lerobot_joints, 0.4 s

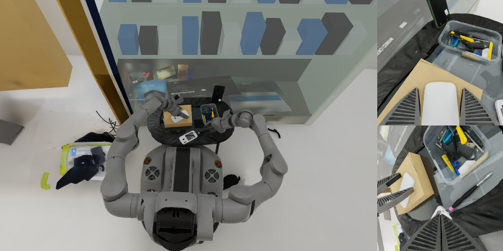R joints -34 -53 -53 -75 154 -52 -46, 596 -132 99, 25 59 -77, -30 -71 -64, 0. L joints 11 16 81 -41 -45 37 -39, 730 17 65, 33 -48 -82, -82 -57 0, 79. Camera -157 -29 1326, 53 0 -85, 5 -100 2
{"right_j1.pos": -34.2, "right_j2.pos": -53.0, "right_j3.pos": -52.5, "right_j4.pos": -74.8, "right_j5.pos": 154.2, "right_j6.pos": -51.7, "right_j7.pos": -46.3, "right_grip.pos": 0, "left_j1.pos": 11.1, "left_j2.pos": 16.2, "left_j3.pos": 80.8, "left_j4.pos": -41.3, "left_j5.pos": -44.6, "left_j6.pos": 36.7, "left_j7.pos": -39.1, "left_grip.pos": 65}

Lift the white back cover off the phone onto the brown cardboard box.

{"right_j1.pos": -34.2, "right_j2.pos": -53.0, "right_j3.pos": -52.5, "right_j4.pos": -74.8, "right_j5.pos": 154.2, "right_j6.pos": -51.7, "right_j7.pos": -46.3, "right_grip.pos": 0, "left_j1.pos": 9.1, "left_j2.pos": 26.2, "left_j3.pos": 78.9, "left_j4.pos": -57.9, "left_j5.pos": -47.7, "left_j6.pos": 44.8, "left_j7.pos": -36.2, "left_grip.pos": 67}
